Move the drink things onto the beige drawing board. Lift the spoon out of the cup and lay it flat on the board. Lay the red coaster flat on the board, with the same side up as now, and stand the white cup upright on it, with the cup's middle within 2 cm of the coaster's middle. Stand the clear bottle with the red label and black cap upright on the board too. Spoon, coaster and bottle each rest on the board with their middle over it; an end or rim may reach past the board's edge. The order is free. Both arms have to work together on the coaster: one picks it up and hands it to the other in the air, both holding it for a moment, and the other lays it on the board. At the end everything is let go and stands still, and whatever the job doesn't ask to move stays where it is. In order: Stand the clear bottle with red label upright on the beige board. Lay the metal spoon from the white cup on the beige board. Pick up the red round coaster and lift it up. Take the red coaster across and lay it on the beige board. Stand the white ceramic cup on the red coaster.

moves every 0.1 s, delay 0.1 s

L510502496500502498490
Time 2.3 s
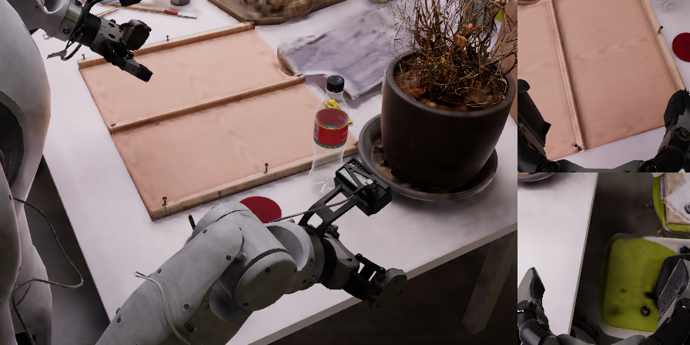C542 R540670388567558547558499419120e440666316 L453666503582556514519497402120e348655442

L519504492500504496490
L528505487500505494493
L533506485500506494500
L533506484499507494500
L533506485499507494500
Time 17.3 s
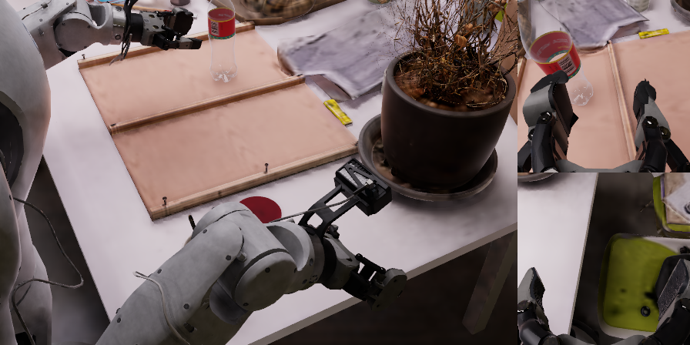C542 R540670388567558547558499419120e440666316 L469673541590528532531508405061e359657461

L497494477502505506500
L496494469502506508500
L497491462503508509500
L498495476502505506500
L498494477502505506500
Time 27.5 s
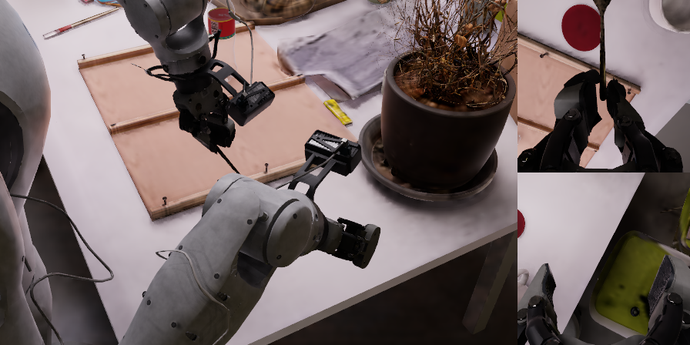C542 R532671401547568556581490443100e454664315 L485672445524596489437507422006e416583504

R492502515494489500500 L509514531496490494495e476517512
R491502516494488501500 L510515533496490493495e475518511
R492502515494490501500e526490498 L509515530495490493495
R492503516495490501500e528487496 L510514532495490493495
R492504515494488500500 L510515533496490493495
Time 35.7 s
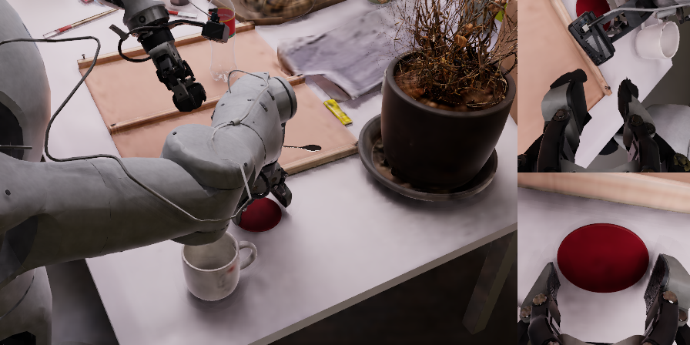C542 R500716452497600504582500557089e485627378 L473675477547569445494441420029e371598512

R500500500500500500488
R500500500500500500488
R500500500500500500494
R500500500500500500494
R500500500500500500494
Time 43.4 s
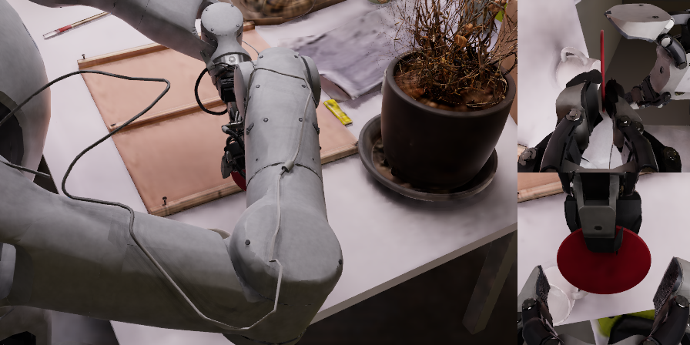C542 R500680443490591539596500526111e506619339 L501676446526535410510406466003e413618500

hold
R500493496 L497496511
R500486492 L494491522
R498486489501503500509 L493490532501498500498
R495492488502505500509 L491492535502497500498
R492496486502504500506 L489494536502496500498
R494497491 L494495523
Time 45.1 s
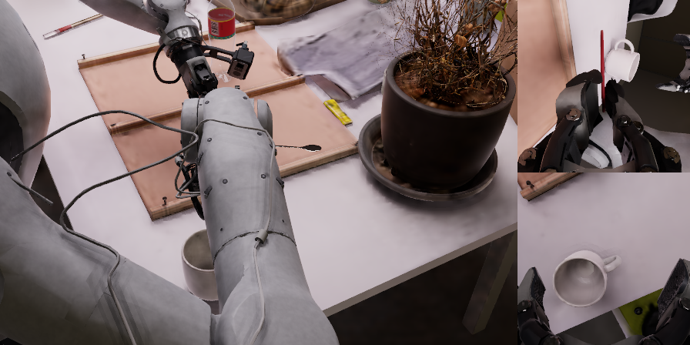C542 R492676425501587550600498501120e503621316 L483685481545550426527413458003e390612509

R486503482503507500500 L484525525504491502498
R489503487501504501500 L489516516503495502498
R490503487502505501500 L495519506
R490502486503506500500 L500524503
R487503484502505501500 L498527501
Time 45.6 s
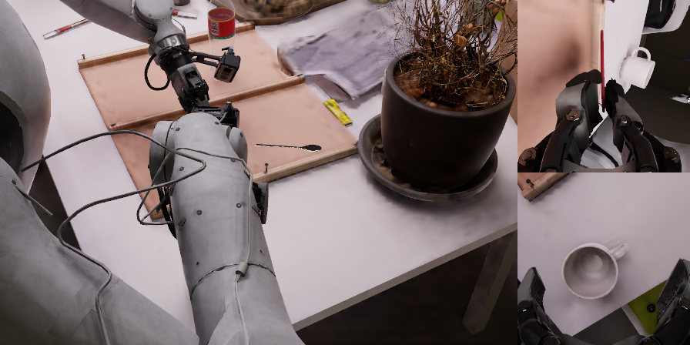C542 R488677419507584553599498489120e500622308 L479695489550553432532416457003e387614509

R489502488501504501500 L498521501500499500498
R493502493 L499512501
R494501493501503500500 L499507501
R494501491502504500500 L500504501
R491502491502503501500 L500503500
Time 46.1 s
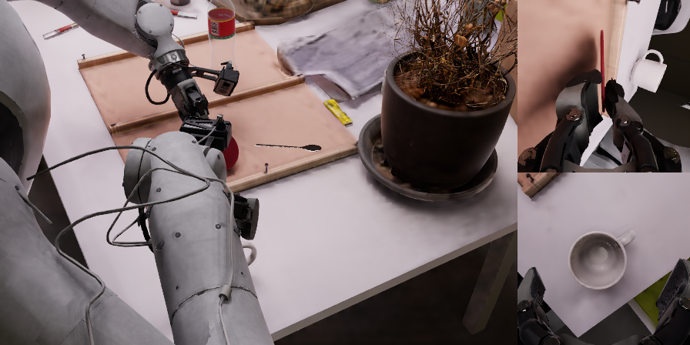C542 R485678414511583555598499482120e497622303 L478703489550554432532416457003e390619507

R493502492 L500503500
R494501493501502500500 L500503500
R495501494501503500500 L500502500
R494501495 L500502500
R495501495501502500500 L500502500
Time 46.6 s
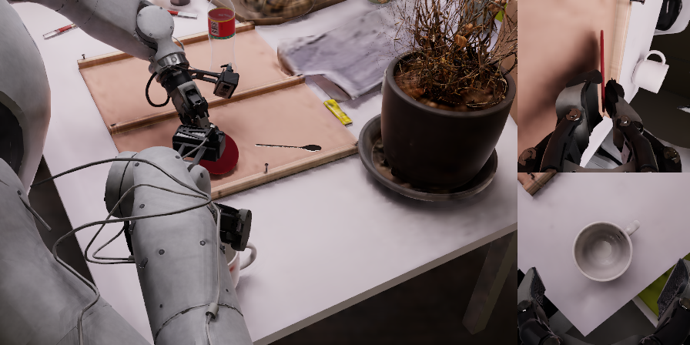C542 R482679410514582556597500477120e495622299 L478704489550554432532416457003e391620507

R496500496
R496501497
R498500499
hold
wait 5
R500509501500503501500 L500503501500500500520
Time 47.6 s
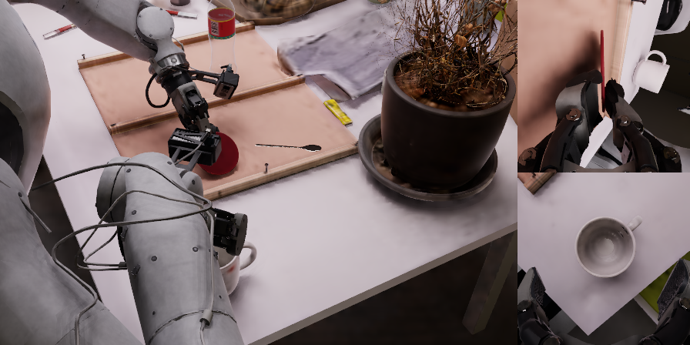C542 R481679409515581557597500475120e494623298 L478704489550554432532416457003e391620506

R500519501500506501500 L500505501500500500520
R500528504499506501500 L497508504500500500515
R500531507499505501500 L495510506
R501528509 L493510510
R501525510 L492507512
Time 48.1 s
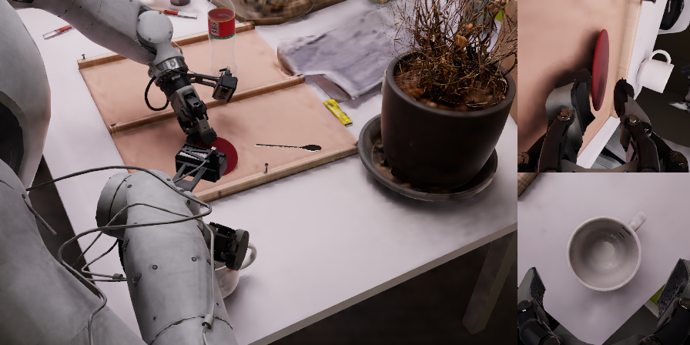C542 R482689411519581555594500467120e494628301 L477708491550553432532415457021e392622505

R503522510e494517509 L490503516
R503521510e494517508 L489500518
R502514506 L489486519
R501505503 L489474518
L493471515
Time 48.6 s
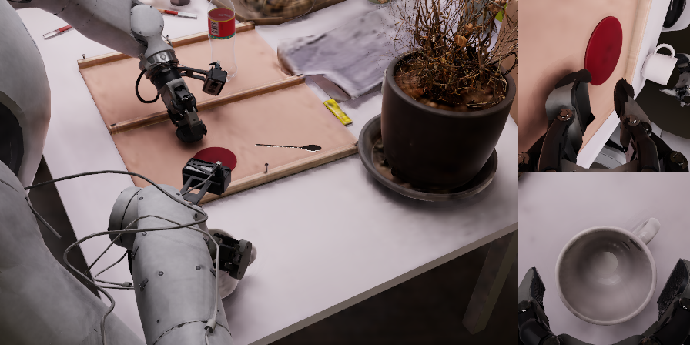C542 R483698415519582555594501467120e492634305 L471706498550554432532416457021e391621506

L493471514500500500540
L490470517500500500540
L490470519501499499540
L487474521501499499540e483490504
L485475522500500499540e486493502
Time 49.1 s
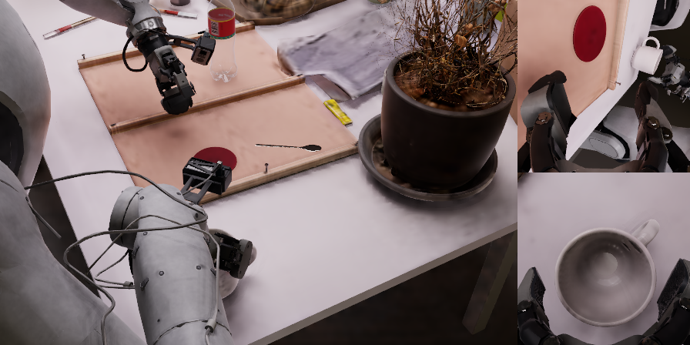C542 R483698415519582555594501467120e492634305 L466694505550554432533416457065e383613510

L485480522500500500540
L491487515500499500525
L494488513501499499512
L493488512
L493488512
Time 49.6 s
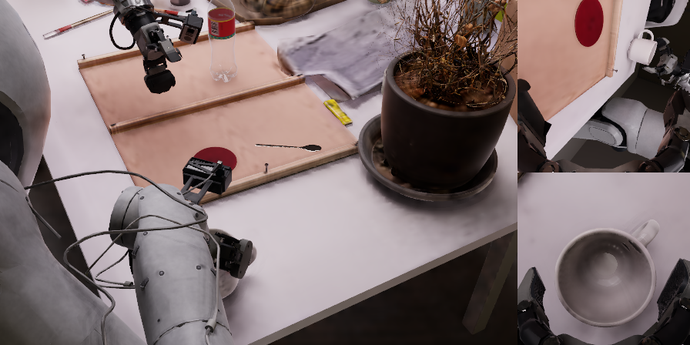C542 R483698415519582555594501467120e492634305 L459685514550554432533416457120e378610510

L495491510
L496492509
Re496504498 L497493507
Re496504498 L498494507
L498495506
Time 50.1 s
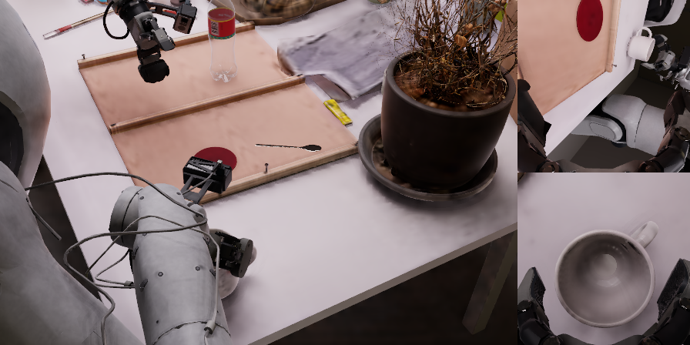C542 R483698415519581555594500467120e491635305 L456682518550554432533416457120e377609511

L498494506
L498494505
L499495505
L500497503
L501497502
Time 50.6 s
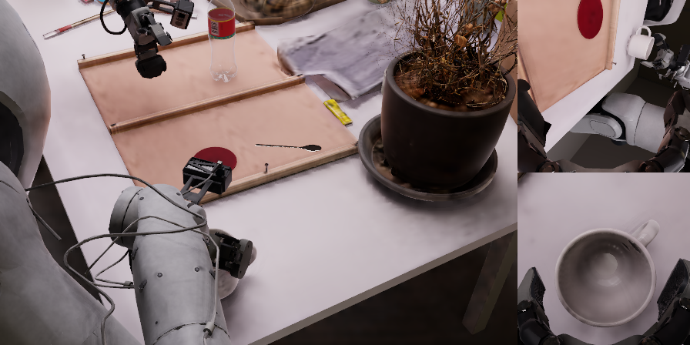C542 R483698415519581555594501467120e491635305 L454680519550554432533416457120e376608511

L501498502
L501498501
L501498501
L501498501e503496501
hold
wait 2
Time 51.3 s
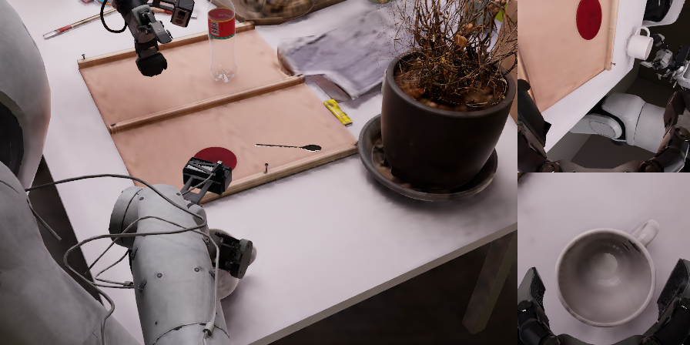C542 R483698415519581555594501467120e491635305 L455679520550554432532416457120e377607511

hold
hold
hold
hold
R500500500500500500460
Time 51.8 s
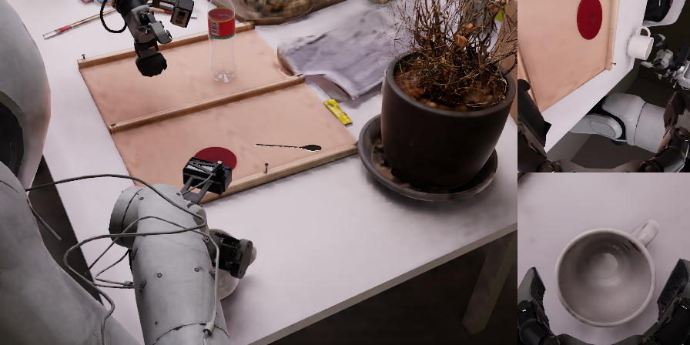C542 R483698415519581555594501467120e491635305 L454679520550554432532416457120e377607511

R500500500500500500460
R500500500500500500460
R499500500500500500460
R499500500500500500460
R500500500500500500460
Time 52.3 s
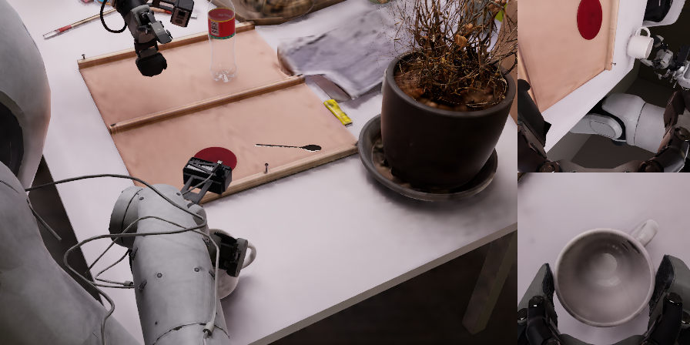C542 R483698415519581555594500467099e491635305 L454679520550554432532416457120e377607511

R500484500
R499467500
R502455503
R503454503
R503471503
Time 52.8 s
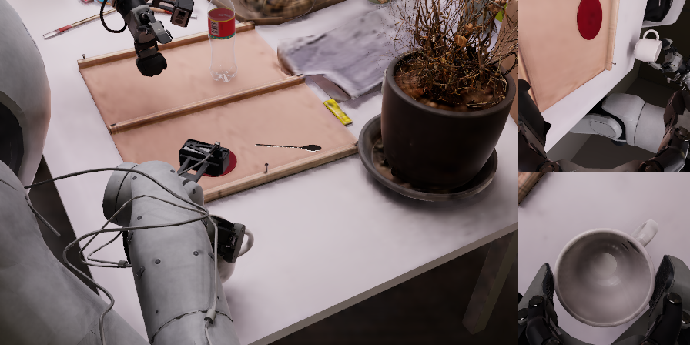C542 R482687414518583554594501467099e493632305 L454679520550554432532416457120e377607511

R503487503e499502499
R501498501e497504499
R500498501
R500497502
R501497502
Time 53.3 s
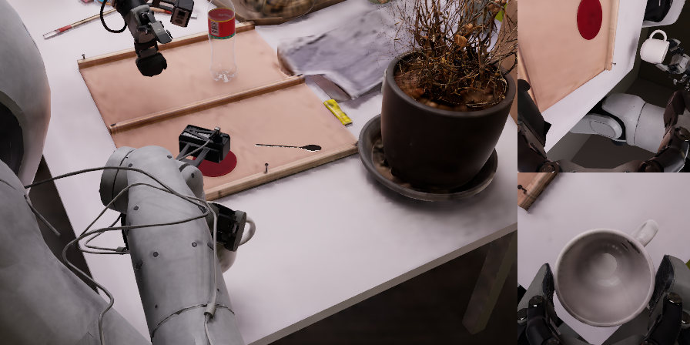C542 R483683415519582554594501467099e494632305 L454679520550554432532416457120e377607511

R500498501
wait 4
R500500512
R499500523
R498499532500499500490
R498500535
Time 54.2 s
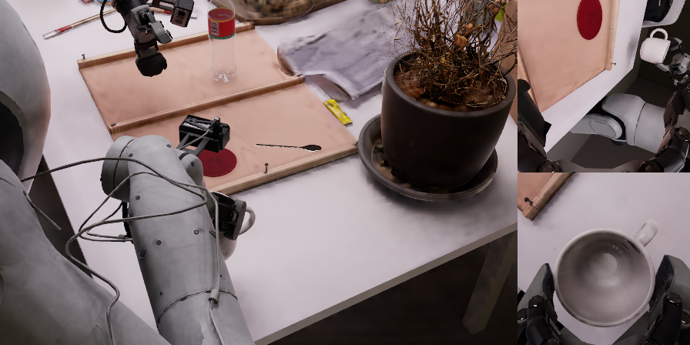C542 R483682421519581555594501467099e495634311 L454679520550554432532416457120e377607511

R499500538500498499490e500515538
R499500524e497512523
R498500523
R498502530
R498500538500499500490
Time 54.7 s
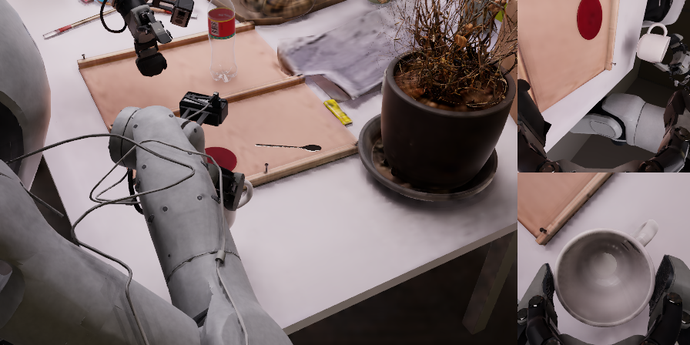C542 R482682436518581555595500469099e495638326 L454679520550554432532416457120e377607511

R498500523
R499500522
R499501530500499500490e493506529
R497500537e491505534
R498501523
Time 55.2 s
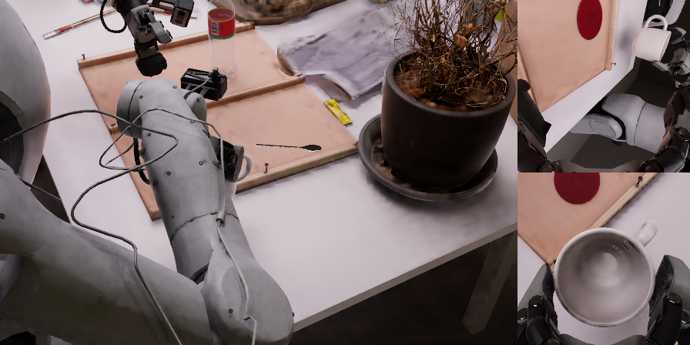C542 R481681450518581556596500471099e494640340 L454679520550554432532416457120e377607511

R498500523499499500490
R499500531
R498499537500498500490
R499500523
R500499523
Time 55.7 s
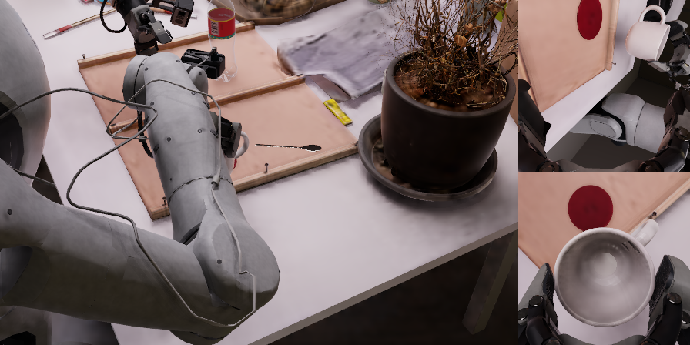C542 R479681465516581556596500473099e491640354 L454679520550554432532416457120e377607511

R499500531
R498498538500499500490
R499499524
R500503523
R499509529500499500490
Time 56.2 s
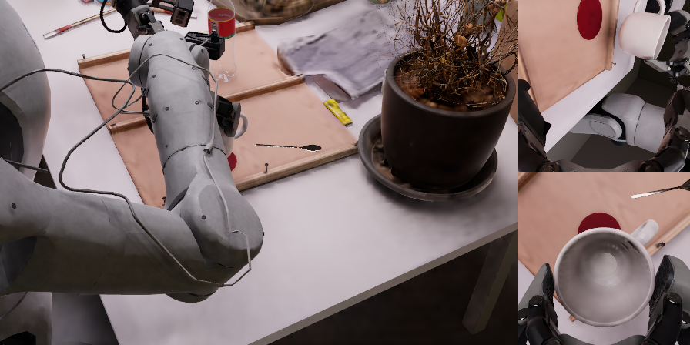C542 R479681479516581557596500474099e486637367 L454679520550554432532416457120e377607511

R497510532
R499506519
R500511507
R501517502
R500520500
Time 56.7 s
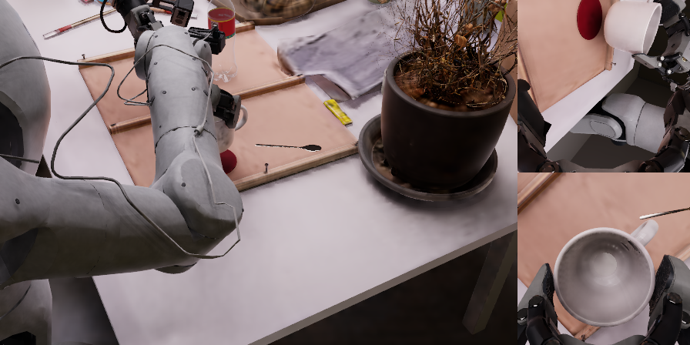C542 R478686489515581557597500474099e480636375 L454679520550554432532416457120e377607511

R499516500
R498512500
R498511500
R499509500
R499508500
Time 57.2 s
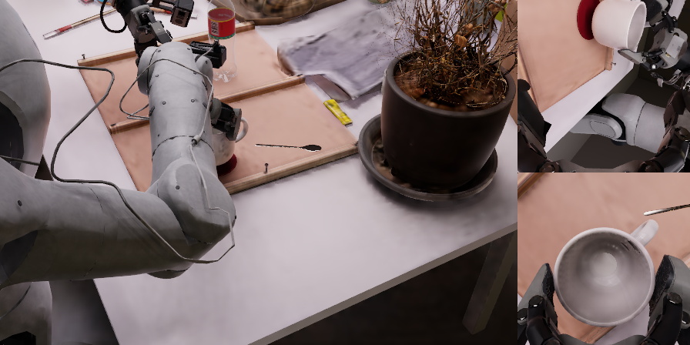C542 R478693489515581557597500474099e478638375 L454679520550554432532416457120e377607511

R499508500
R499508500
R499506500
R499504500
R499502500
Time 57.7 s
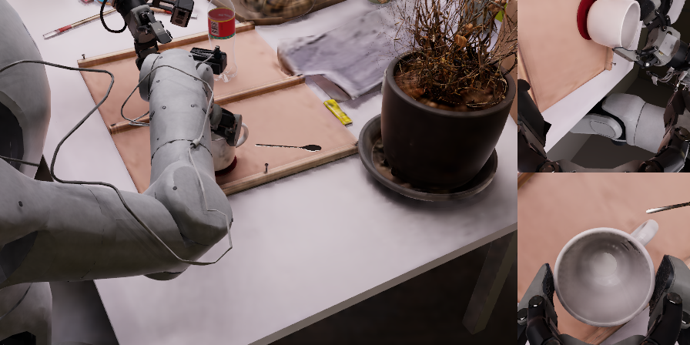C542 R478696489515581557597500474099e477639375 L454679520550554432532416457120e377607511

hold
hold
hold
R499500500500499500522
R499500500500499500522
R500500500500500500519
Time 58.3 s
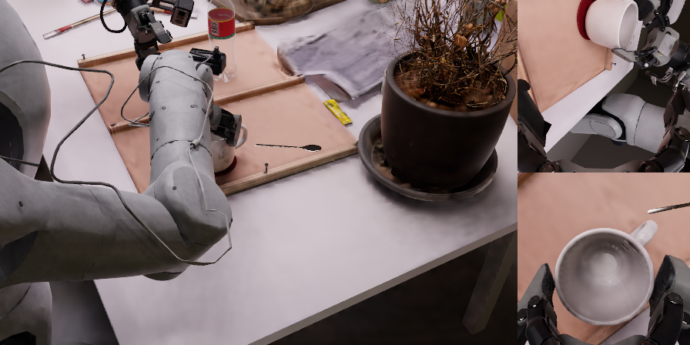C542 R478696489515581557597500475108e477639375 L454679520550554432532416457120e377607511

hold
hold
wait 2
R499490495
R497480489
R496463483
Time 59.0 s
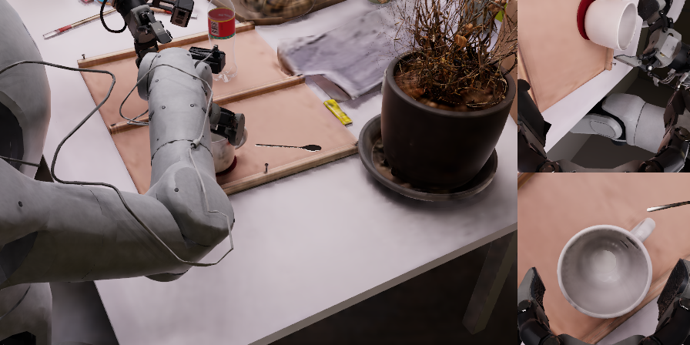C542 R478693488515581557597500475120e479639374 L454679520550554432532416457120e377607511

R495452479
R495446478
R494446478
R495446478
R495445478
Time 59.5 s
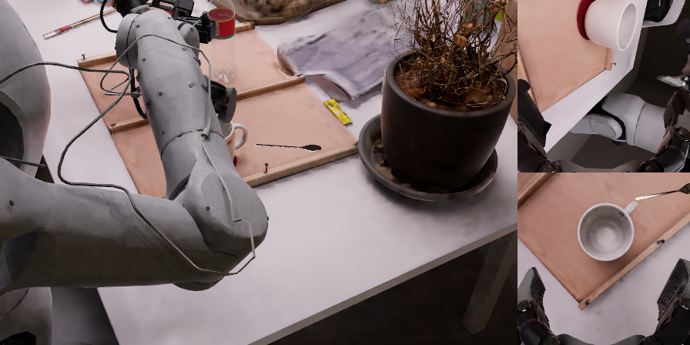C542 R475673478515581556597500474120e488634368 L454679520550554432532416457120e377607511

R498466487
R500488497
hold
hold
hold
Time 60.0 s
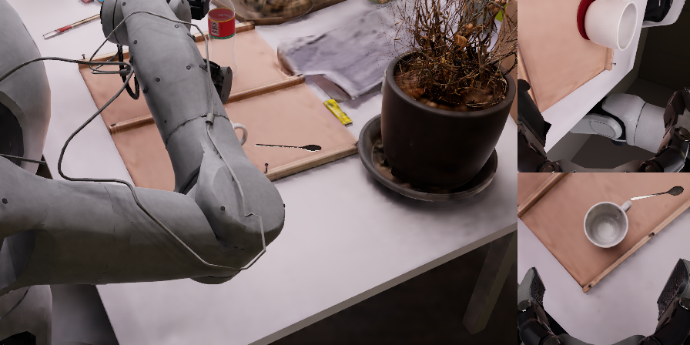C542 R474659473515581557597500475120e493629366 L454679520550554432532416457120e377607511

hold
hold
hold
hold
hold
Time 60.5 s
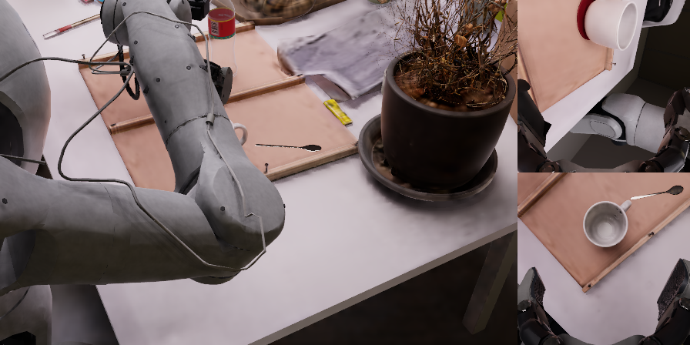C542 R474659472515581557597500475120e493629366 L454679520550554432532416457120e377607511

hold
hold
hold
hold
hold
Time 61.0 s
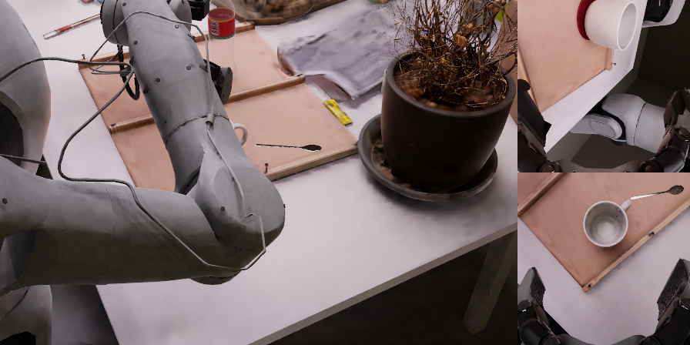C542 R474659472515581557597500475120e493629366 L454679520550554432532416457120e377607511

done
